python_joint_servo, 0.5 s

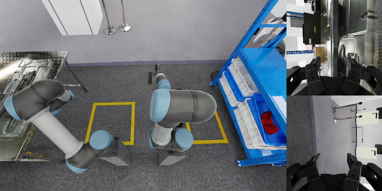R joints -184 -89 143 -210 -81 -90, 512 -111 279, 90 10 -42, 42 -4 91, 55. L joints -135 -43 103 -212 -57 70, 339 959 136, 15 91 -38, 2 -39 -92, 55. Camera -199 -21 1030, 53 1 -85, -1 -100 -2
right.servo_j([-3.213, -1.548, 2.497, -3.657, -1.411, -1.563])
right.gripper.move(0.055)
left.servo_j([-2.363, -0.757, 1.793, -3.699, -0.989, 1.217])
left.gripper.move(0.055)

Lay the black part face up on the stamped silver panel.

left.servo_j([-2.365, -0.761, 1.796, -3.700, -0.988, 1.216])
